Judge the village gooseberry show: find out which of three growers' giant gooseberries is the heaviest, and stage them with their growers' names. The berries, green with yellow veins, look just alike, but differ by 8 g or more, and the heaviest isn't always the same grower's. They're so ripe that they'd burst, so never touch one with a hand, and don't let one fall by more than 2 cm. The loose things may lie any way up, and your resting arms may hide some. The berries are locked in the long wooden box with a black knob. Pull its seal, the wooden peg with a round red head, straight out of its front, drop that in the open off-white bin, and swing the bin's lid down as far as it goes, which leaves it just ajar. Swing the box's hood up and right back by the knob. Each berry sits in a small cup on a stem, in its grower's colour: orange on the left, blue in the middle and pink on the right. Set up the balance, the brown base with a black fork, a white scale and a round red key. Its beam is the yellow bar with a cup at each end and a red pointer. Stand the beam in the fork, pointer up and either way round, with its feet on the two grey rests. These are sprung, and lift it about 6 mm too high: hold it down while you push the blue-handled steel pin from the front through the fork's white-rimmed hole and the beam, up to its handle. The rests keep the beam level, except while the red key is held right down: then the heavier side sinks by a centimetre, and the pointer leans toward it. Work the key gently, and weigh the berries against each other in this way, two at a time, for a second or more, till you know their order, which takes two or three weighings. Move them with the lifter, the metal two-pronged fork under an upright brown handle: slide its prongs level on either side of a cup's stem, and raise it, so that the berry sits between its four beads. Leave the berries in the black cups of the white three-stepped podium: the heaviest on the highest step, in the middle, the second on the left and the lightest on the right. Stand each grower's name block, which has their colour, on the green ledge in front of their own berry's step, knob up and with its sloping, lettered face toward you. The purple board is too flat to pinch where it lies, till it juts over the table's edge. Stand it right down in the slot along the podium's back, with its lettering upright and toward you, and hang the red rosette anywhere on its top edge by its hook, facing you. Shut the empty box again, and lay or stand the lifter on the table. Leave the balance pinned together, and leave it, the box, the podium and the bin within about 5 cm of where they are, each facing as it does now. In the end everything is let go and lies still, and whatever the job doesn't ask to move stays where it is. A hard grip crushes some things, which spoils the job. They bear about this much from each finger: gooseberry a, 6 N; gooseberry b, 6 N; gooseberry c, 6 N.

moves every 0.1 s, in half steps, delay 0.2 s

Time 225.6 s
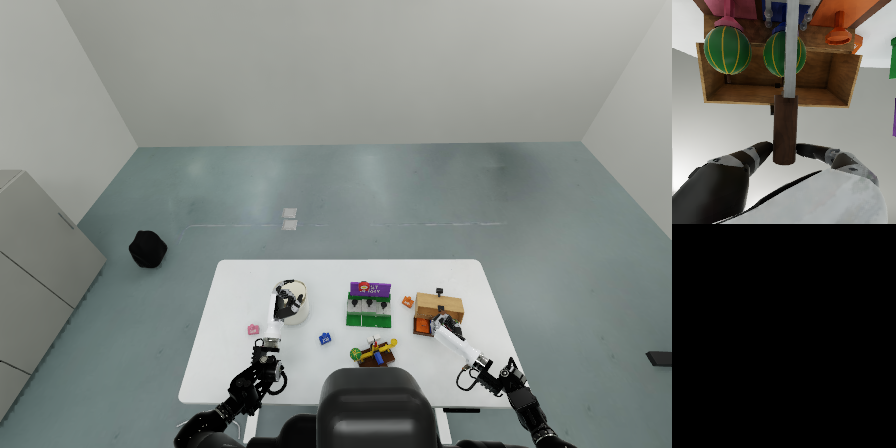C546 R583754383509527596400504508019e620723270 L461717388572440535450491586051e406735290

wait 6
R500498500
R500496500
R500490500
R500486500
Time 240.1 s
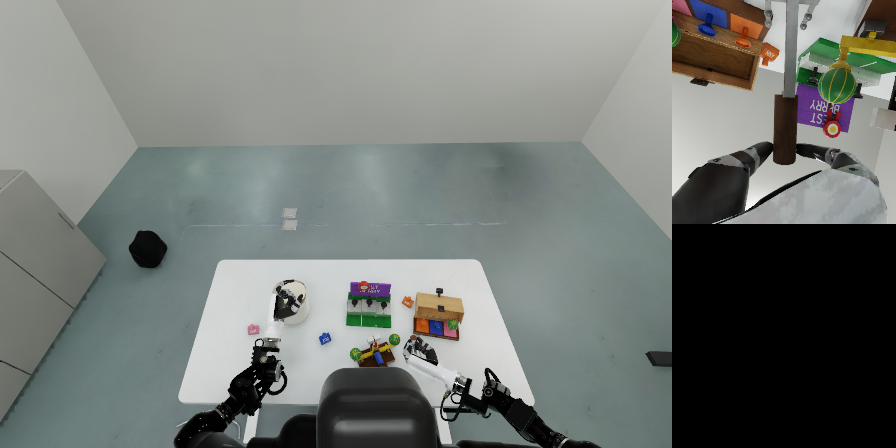C546 R554751362493533594404522485019e626706268 L461717388572440535450491586052e406735290

R506502506
R505504503
R505504503
R505504503
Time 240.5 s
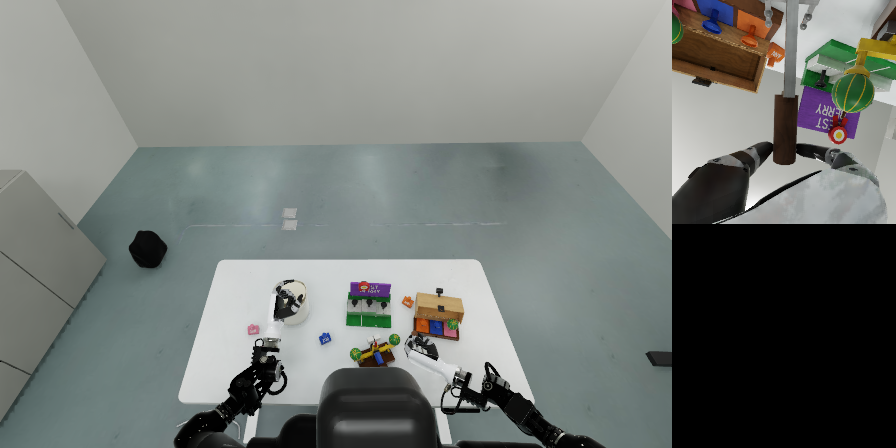C546 R555751363494532594404524486019e626707270 L461717388572440535450491586052e406735290

R505504503
R503502502
hold
hold
L500488500500500500464
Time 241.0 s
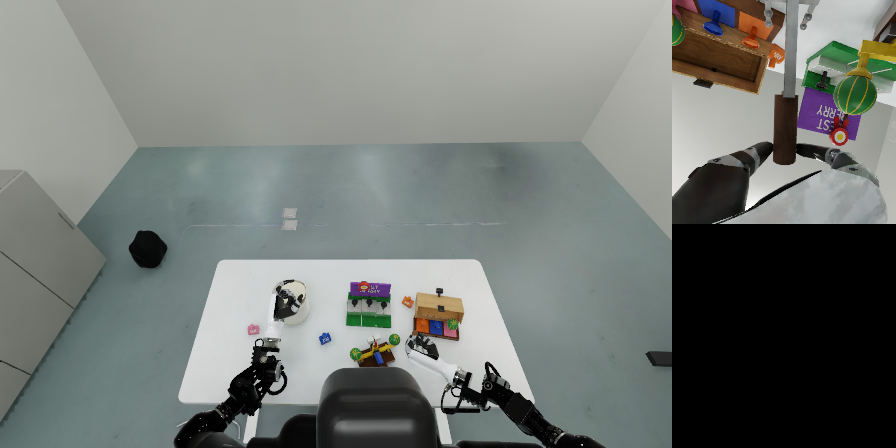C546 R556752364494532594404524486019e626707270 L461717388572440535450491586052e405734290

L500476500500500500464
L499468502501500498487
L499476502e509514489
L500476500500500500484e513518487
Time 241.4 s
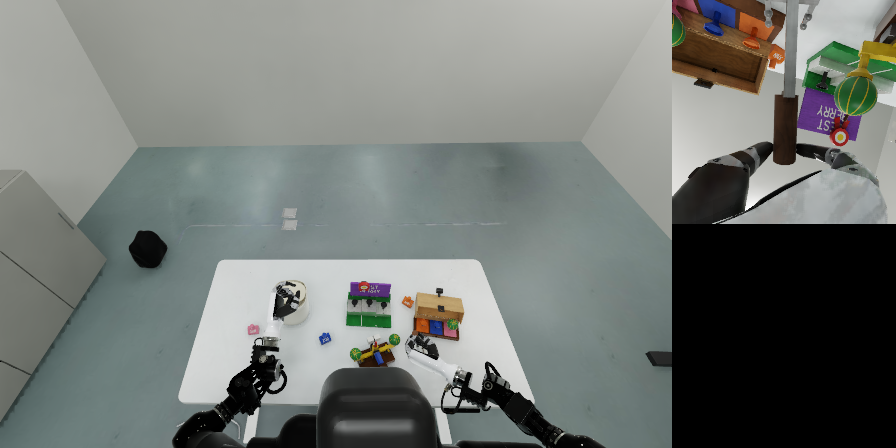C546 R556752364494533594404524486019e626707270 L461714388572440535450491586016e405734290

L507486497497502498484
L504474498
L500478500
L500486500
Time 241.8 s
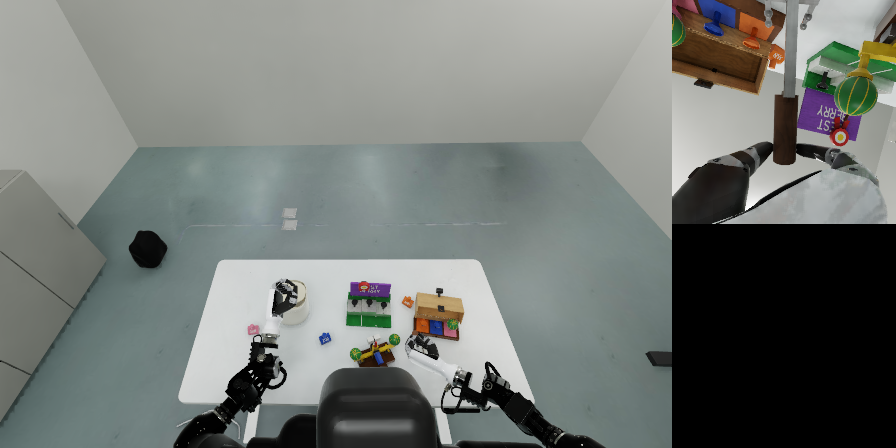C546 R556752364494533594404524486019e626707270 L461709388572440535450491586000e406735289

Le505508496
Le508508495
L503504499
hold
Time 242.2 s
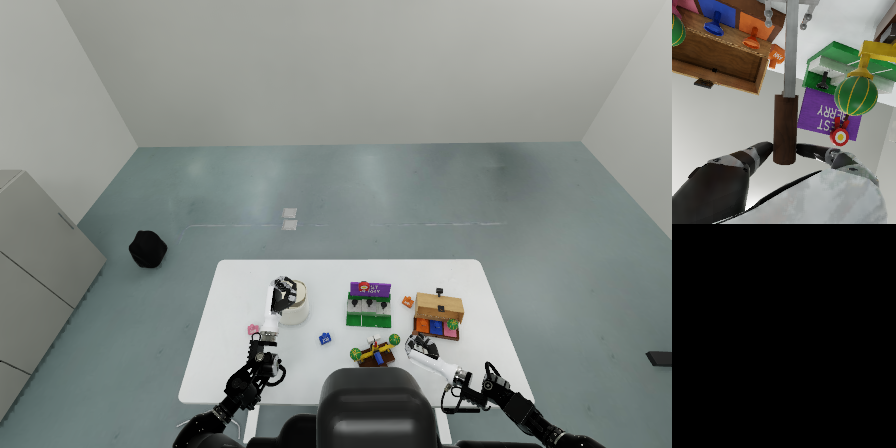C546 R556752364494533594404524486019e626707270 L461707388572440535450491586000e406735289

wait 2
Le500500500
L500500500498500496500e500500500
L499500502495502492500e502502501
L499496502496502488500e503502502
L498498503493502484500e503502502
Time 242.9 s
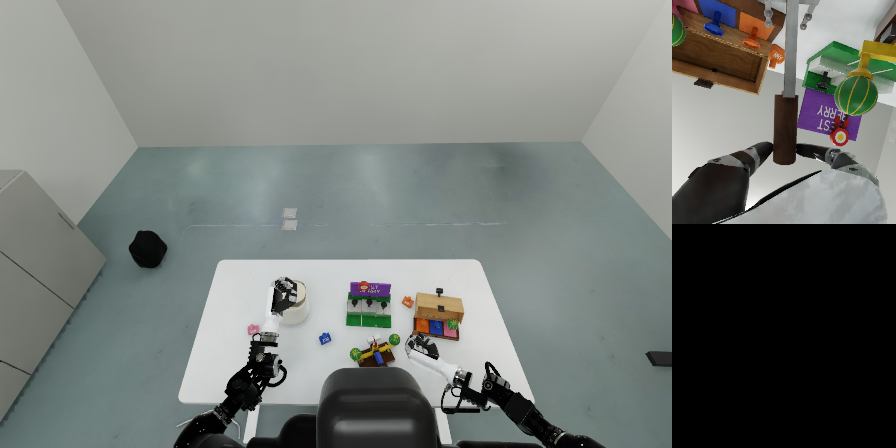C546 R556752364494533594404524486019e626707270 L461707388570438535451493587000e406736289

L501496503493504481500e505502503
L502496504492506479500e507502504
L502498504490508475500e506504506
L501498506489508472500e506504506
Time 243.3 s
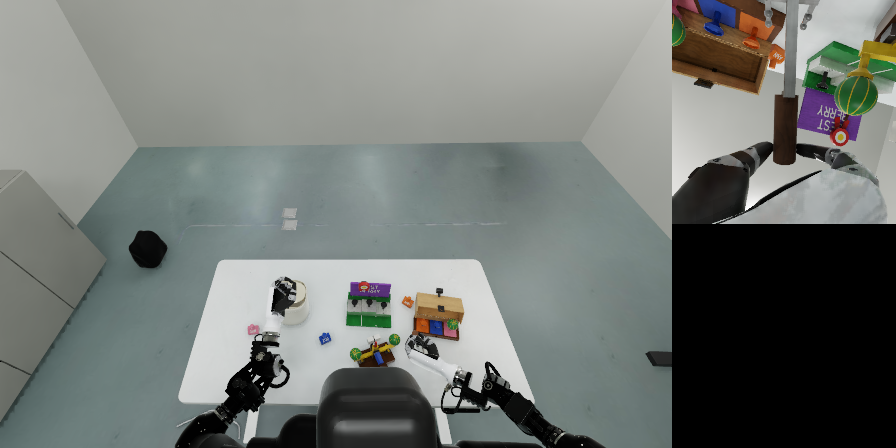C546 R556752364494533594404524486019e626707270 L461707389563432538453505588000e407736289

L503498507487506471500e507504507
L505500508485508467500e509504508
L506502506484510465500e509504508
L507504507484510465500e509504508
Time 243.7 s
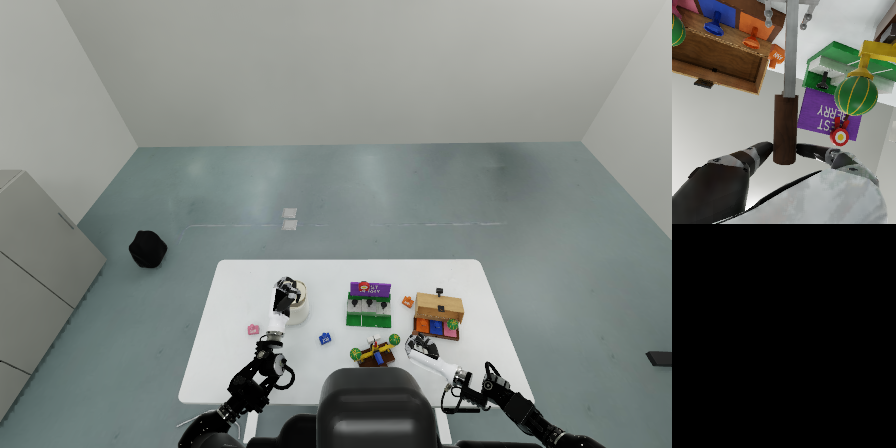C546 R556752364494533594404524486019e626707270 L460708391548424542461524589000e409737290

L510506506484510462500e511504509
L512508507480510460500e511504509
L515512507478510459500e511504509
L517514506478512459500e512504507
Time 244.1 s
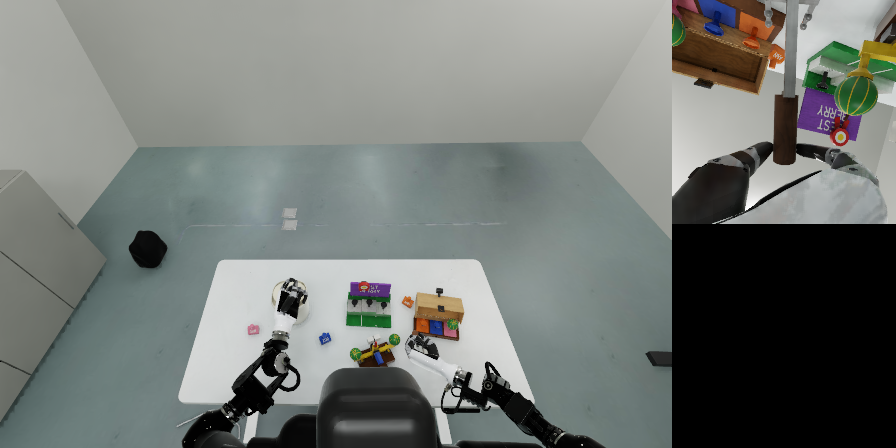C546 R556752364494533594404524486019e626707270 L462711393529419551477546586000e410738292

L521516504477512458500e514504508
L526520504475512457500e514504508
L532522501475514457500e513504510
L534522498473514455500e514504508
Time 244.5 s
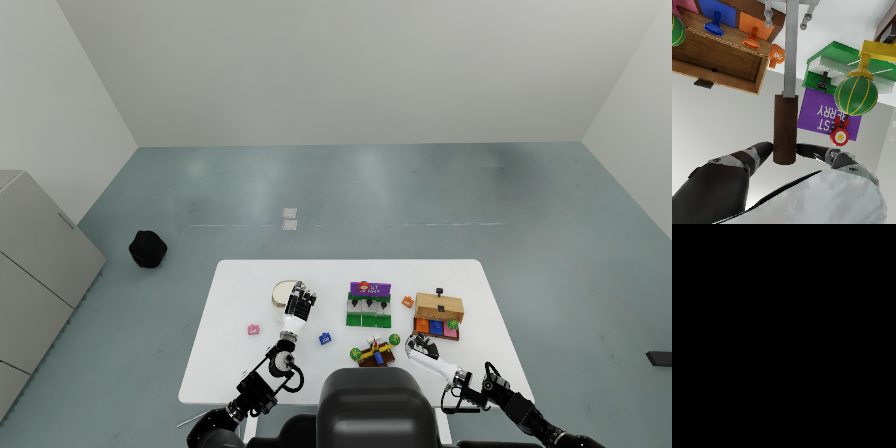C546 R556752364494533594404524486019e626707270 L466716394508424564502565576000e413739293

L538524495471514456500e514504508
L545526492470514458500e515504509
L548526490470516458500e514504511
L553526486470516458500e514502511
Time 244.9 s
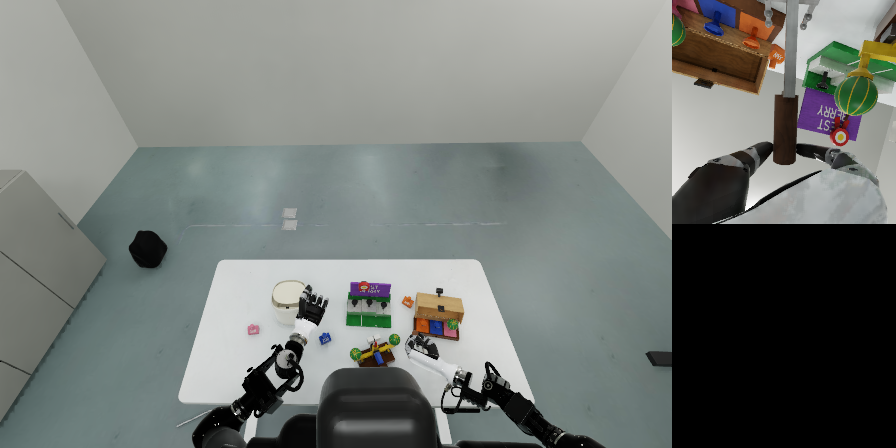C546 R556752364494533594404524486019e626707270 L473723393493440580532575559000e416740295

L559526480468516460500e514502511
L561524477467518461500e515504509
L564520471466518463500e515504509
L566520465465518465500e515502509
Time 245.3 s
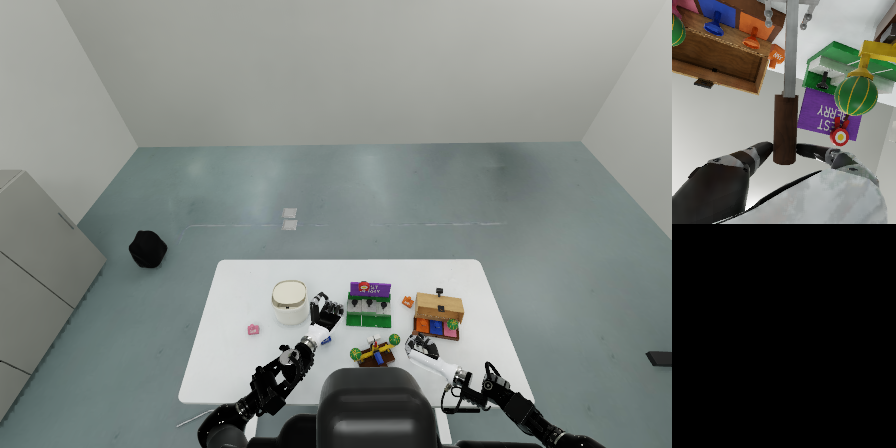C546 R556752364494533594404524486019e626707270 L485730389488465593560572535000e418740297

L568516462467518466500e514502508
L568514457468518468500e514502508
L569510453467520470500e514502508
L566506449467520470500e512502507
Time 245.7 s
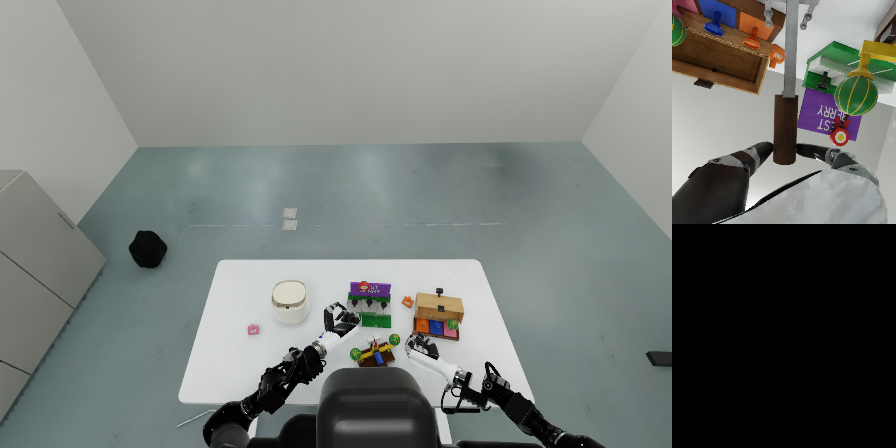C546 R556752364494533594404524486019e626707270 L497734382494490599578562511000e421741298

L563504447467520473500e512502507
L562502444468520476500e512502507
L559498442471520478500e512500507
L555494440473520479500e510500506
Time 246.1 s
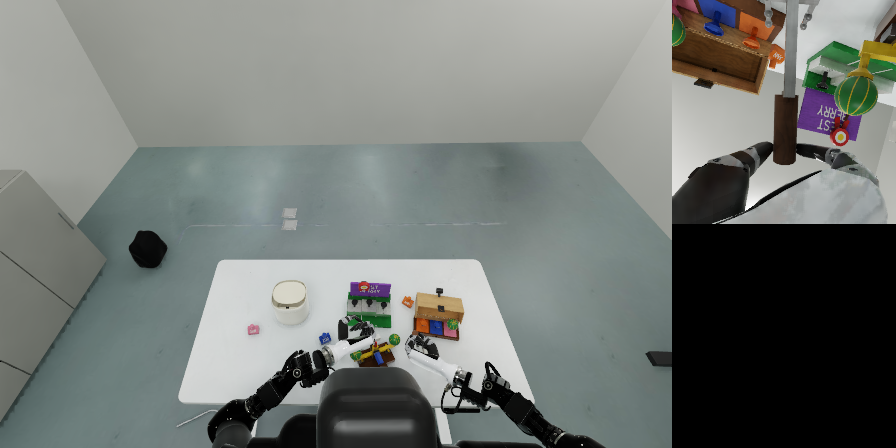C546 R556752364494533594404524486019e626707270 L512737370511518598590541482000e424741300

L550492441472520481500e510500506
L546490444473520483500e512500507
L542488446476518485500e510500506
L537486448481516486500e509500505
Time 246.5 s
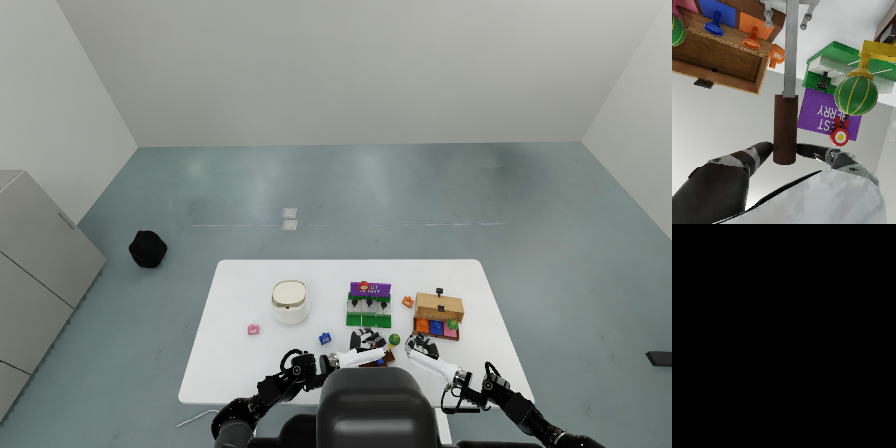C546 R556752364494533594404524486019e626707270 L523736357528536589590522463000e426741301

L533488450481516488500e508500502
L528488454483514490500e507500504
L522486460485512491500e505500503
L518488467488512493500e505500503
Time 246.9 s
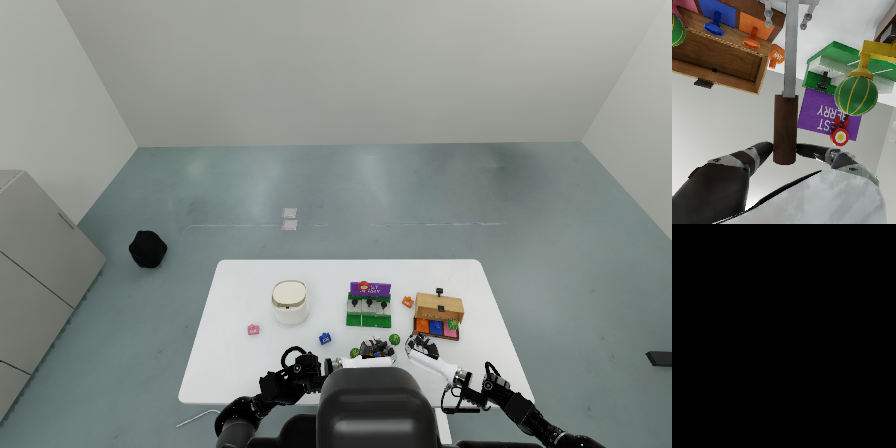C546 R556752364494533594404524486019e626707270 L530734347541545579587507451000e427741302

L514490473491508495500e503500502
L510492480493506496500e503500502
L507494485497504498500e502500501
L503498495e502500501
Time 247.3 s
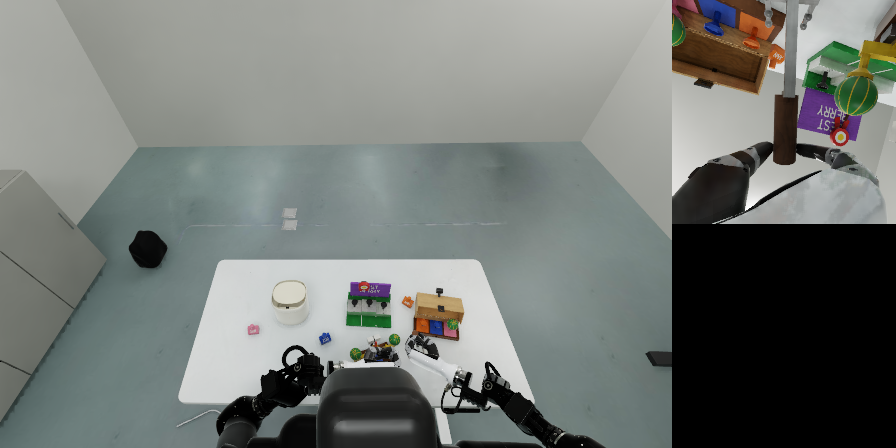C546 R556752364494533594404524486019e626707270 L532732342547549574584500446000e428741302

L502498497
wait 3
L501510498
L501522498
L500532500e474488505
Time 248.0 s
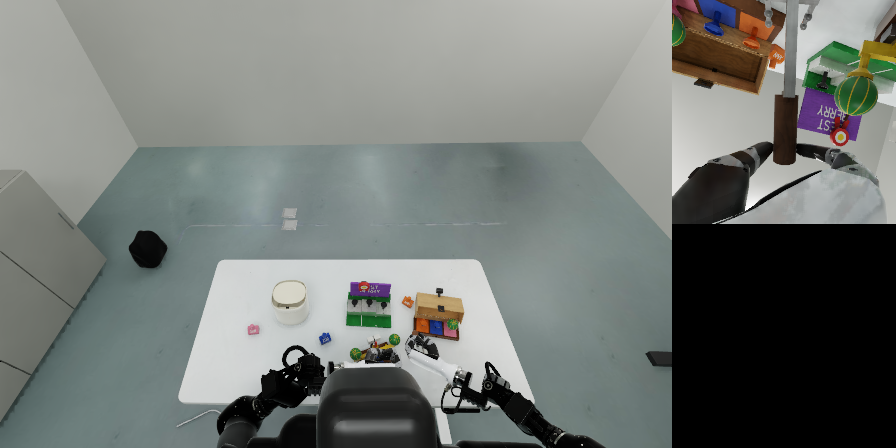C546 R556752364494533594404524486019e626707270 L533732341548549573584500445000e428741302

L498534499e470482510
L492530509
L494532506
L497532501
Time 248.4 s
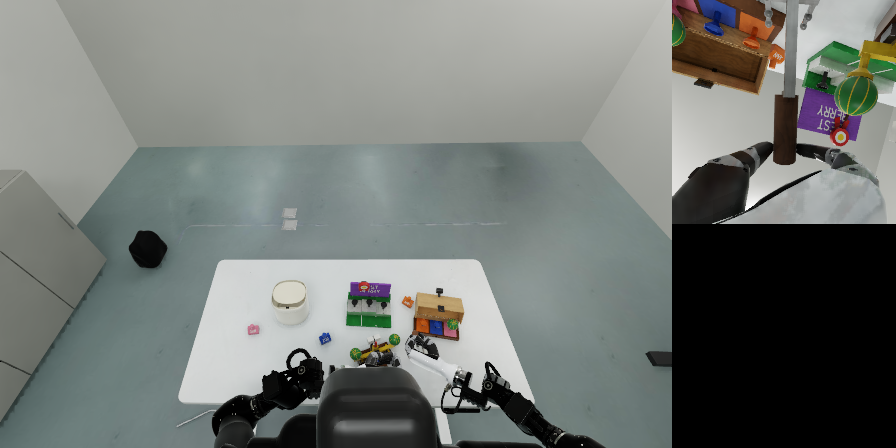C546 R556752364494533594404524486019e626707270 L533738341548549573584499445000e425740302

L497526501
L499526502e491496499
L499530502e490498496
L497530505
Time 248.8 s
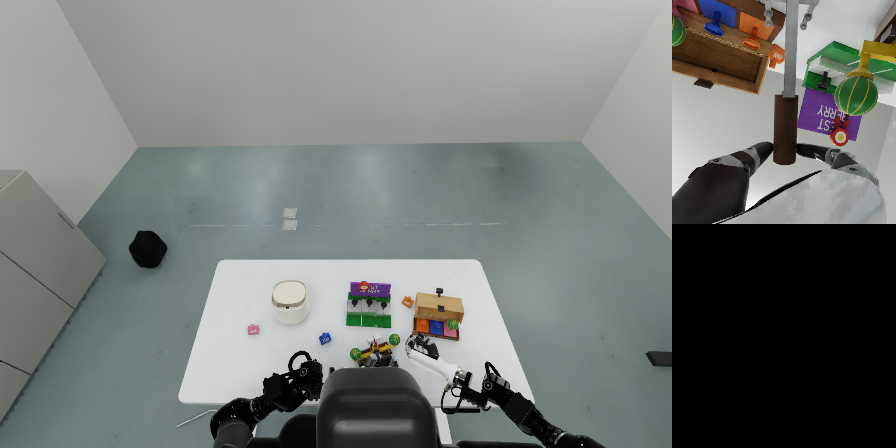C546 R556752364494533594404524486019e626707270 L533744340549549572583499445000e424741300

L498532499
L498532499
L498532499
L498530499
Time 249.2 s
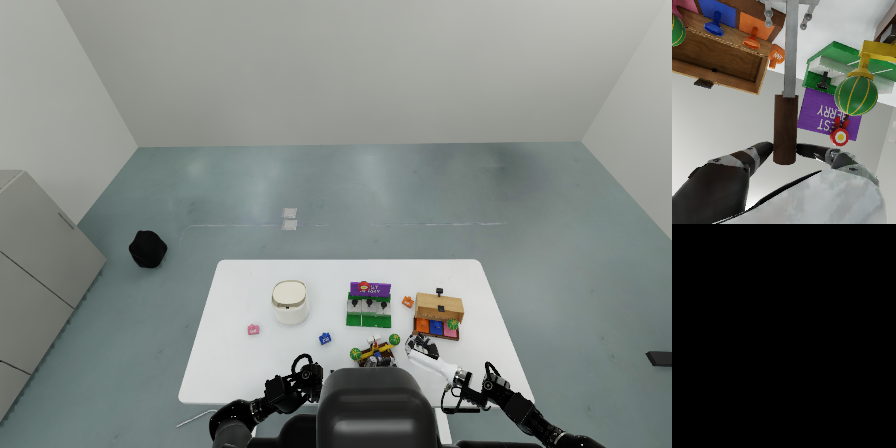C546 R556752364494533594404524486019e626707270 L533749341548549573584500445000e423741299

L498530499
L501530498
L501530498
L501530498
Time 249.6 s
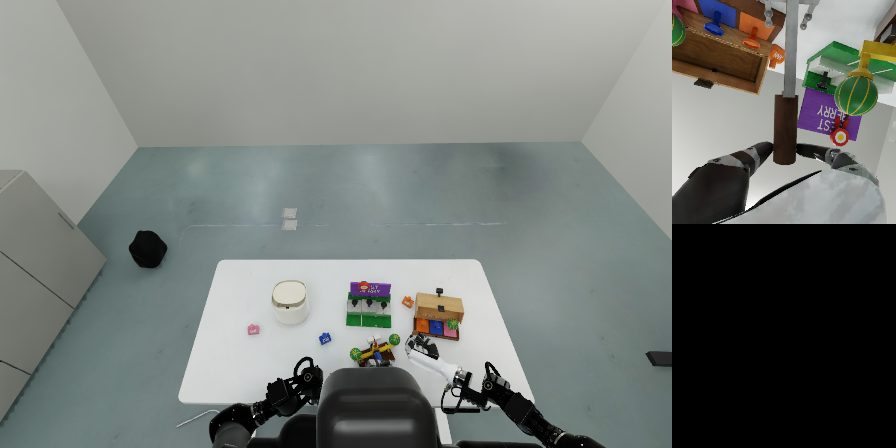C546 R556752364494533594404524486019e626707270 L533755341548549573584500445000e423742297

L498532499
L498532499
L498528499e495494509
L501516498e494490513
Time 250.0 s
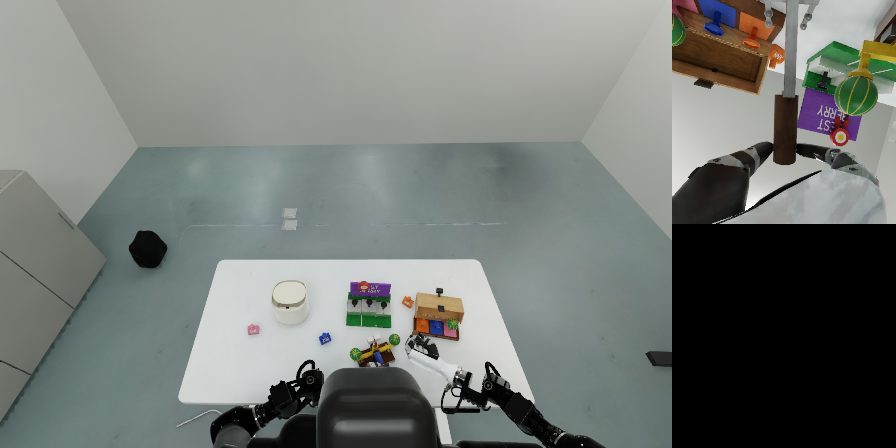C546 R556752364494533594404524486019e626707270 L533761341548549573584500445000e423743296

L496512507
L499518502
L497522501
L498520499
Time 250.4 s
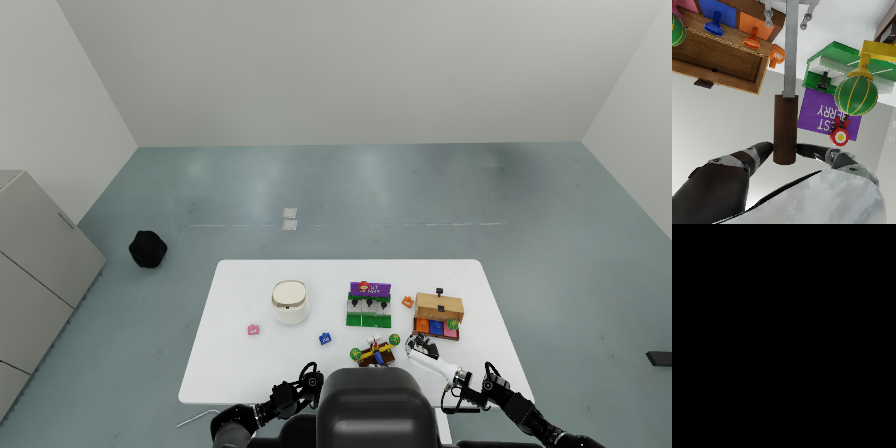C546 R556752364494533594404524486019e626707270 L533765341548549573584500445000e423742297

L501518498e498494511
L501516498e497492512
L496510507
L496512502
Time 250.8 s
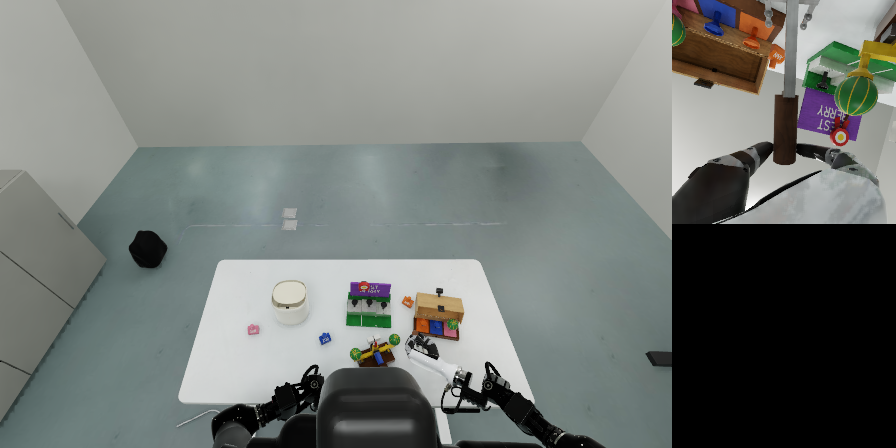C546 R556752364494533594404524486019e626707270 L533768341548549572584499445000e423742298

L497512501
L500510500
L501510498
L501510498e498494511
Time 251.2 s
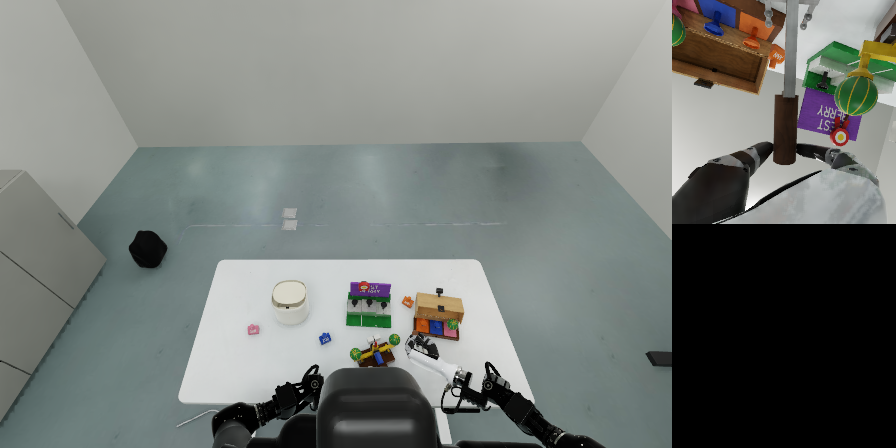C546 R556752364494533594404524486019e626707270 L533770341548549573584500445000e423742299

L499508497e497492512
L497504505
L498508503
L499508502
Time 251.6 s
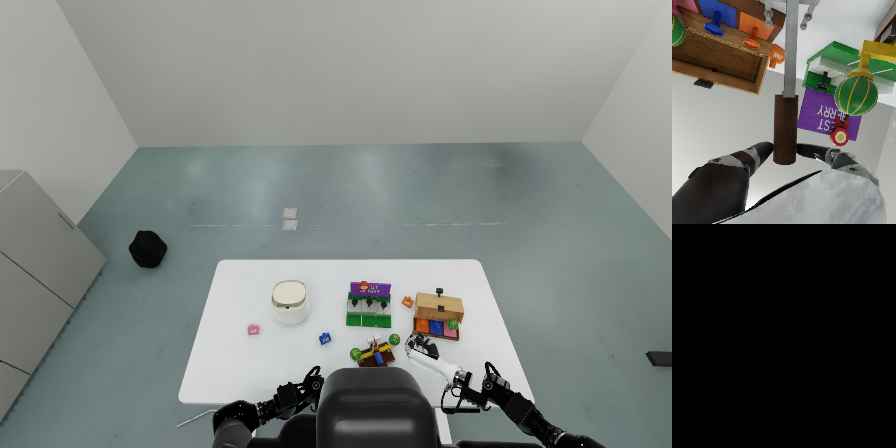C546 R556752364494533594404524486019e626707270 L533771341548549573584499445000e423741300

L501508498
L501508498
L498510499
L499510497
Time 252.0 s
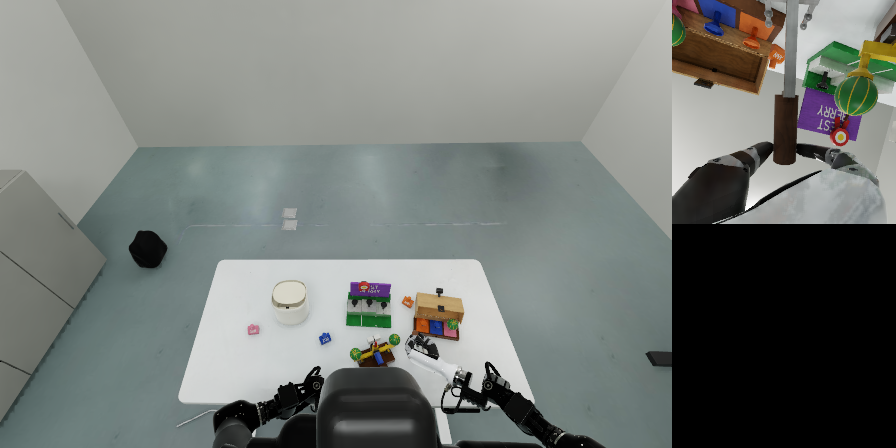C546 R556752364494533594404524486019e626707270 L533773341548549573584500445000e424741300

L499508497
Le499496506
Le498494508
L497498505
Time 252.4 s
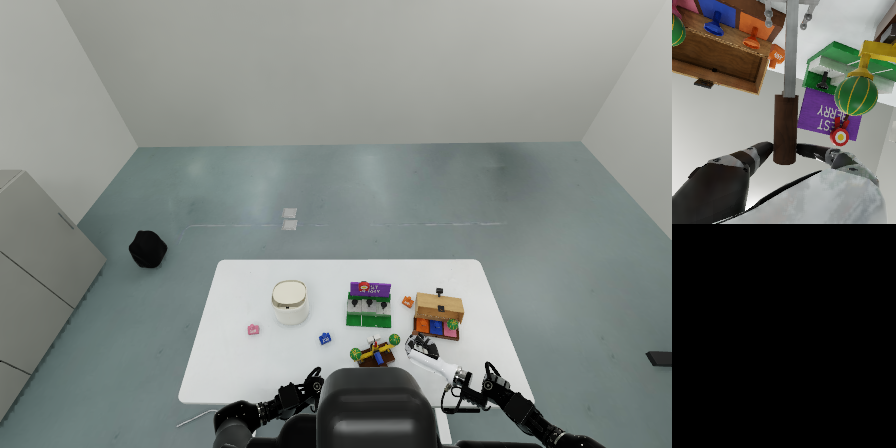C546 R556752364494533594404524486019e626707270 L533774341548549573584499445000e424741300

hold
hold
hold
hold
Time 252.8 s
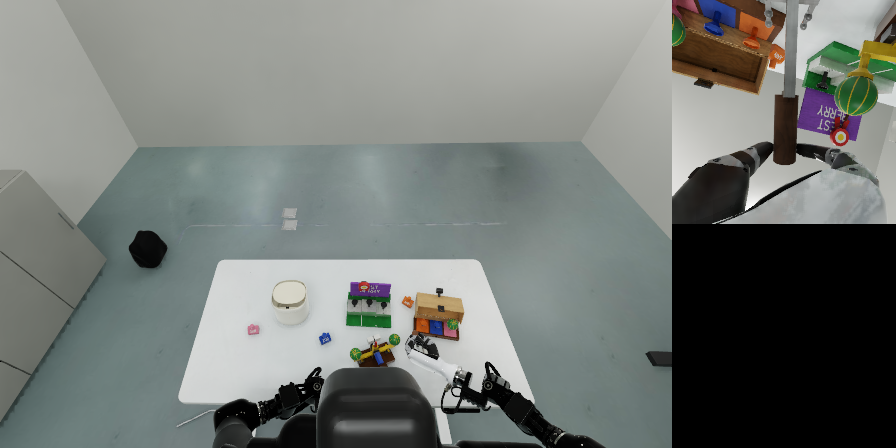C546 R556752364494533594404524486019e626707270 L533774341548549573584500445000e424741300

L500504500
L500508500
L502512501
L504514498
L502514497
L502508497
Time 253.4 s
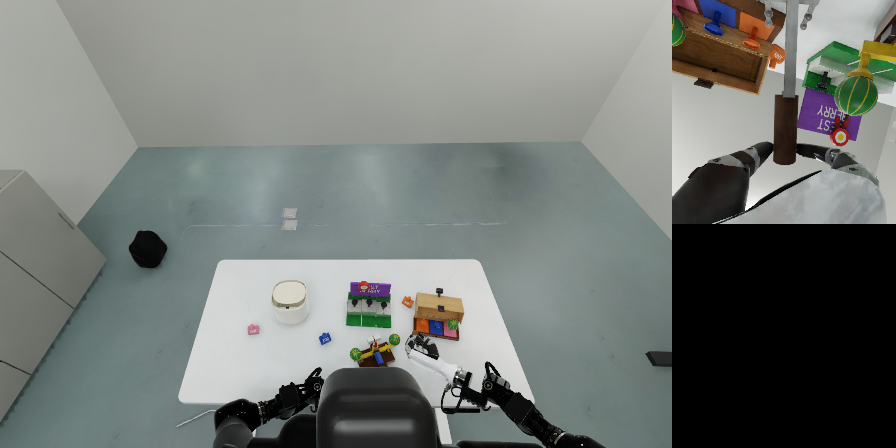C546 R556752364494533594404524486019e626707270 L533776341548549573584500446000e424741300

L501508498
L501510498
L501512498
L502508497e501494510
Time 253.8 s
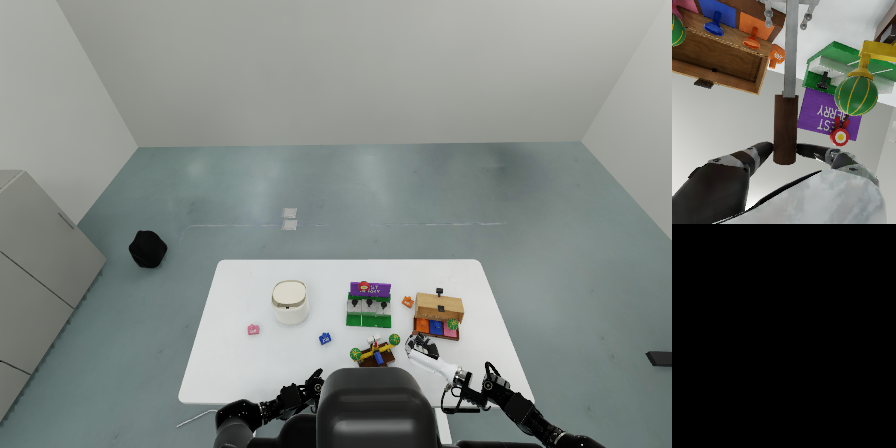C546 R556752364494533594404524486019e626707270 L533778341548549573584500446000e425741300

L502508497e501494510
L499504506
L499508502
L500508500
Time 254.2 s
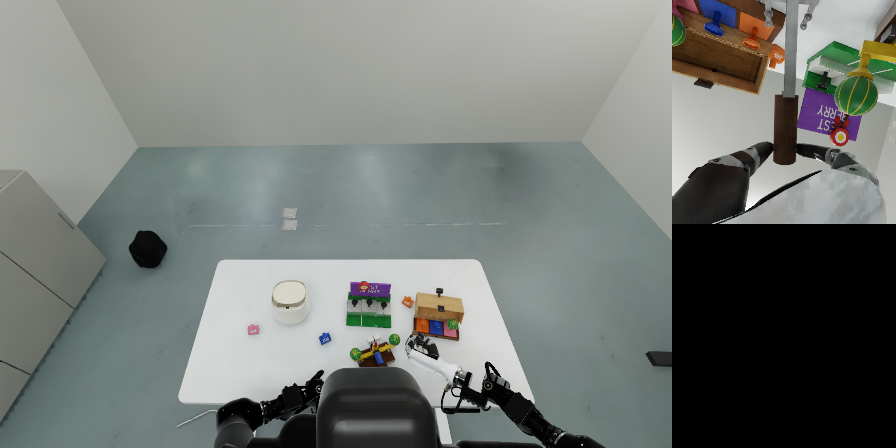C546 R556752364494533594404524486019e626707270 L533780341548549573584499445000e425741301

L503508499
L501508498
L502508497
L502510497
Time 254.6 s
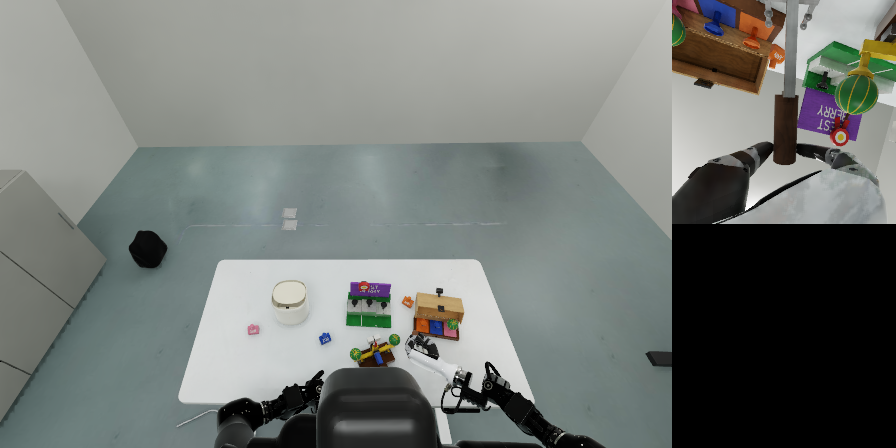C546 R556752364494533594404524486019e626707270 L533781341548549573584499446000e425741301

L502510497
L501508498
L499506497e501494510
L499506497e501494510
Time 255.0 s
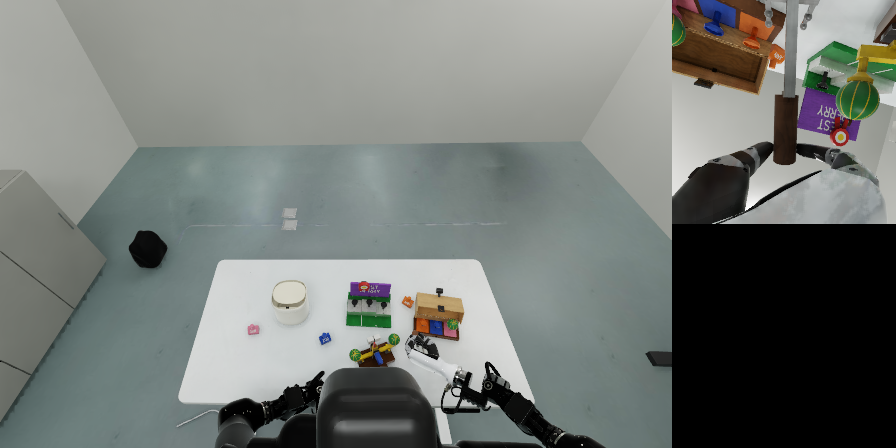C546 R556752364494533594404524486019e626707270 L533782341548549573584499446000e426741301

hold
hold
hold
hold
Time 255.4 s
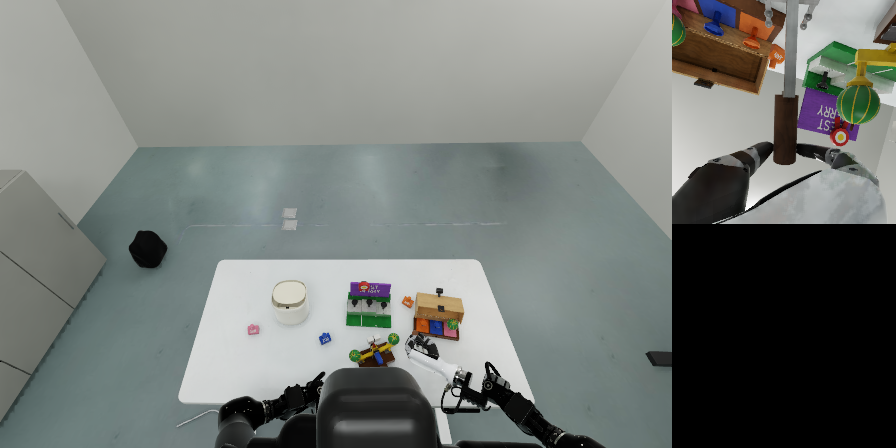C546 R556752364494533594404524486019e626707270 L533783341548549573584499445000e426740302

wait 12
L500500500
L500498500
L500494500
L500490500
L501486498
L504482498
L504480498
L504478498
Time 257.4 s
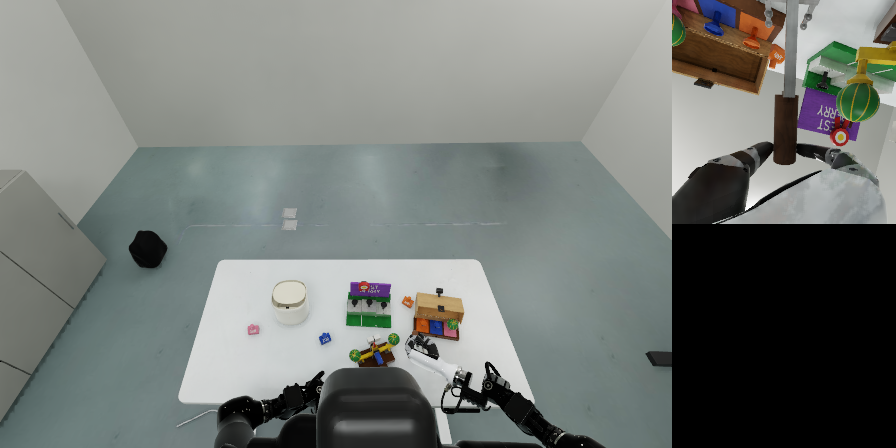C546 R556752364494533594404524486019e626707270 L532782341547550573584500446000e425740303

L504472498
L507464497
L507468497
L504468498
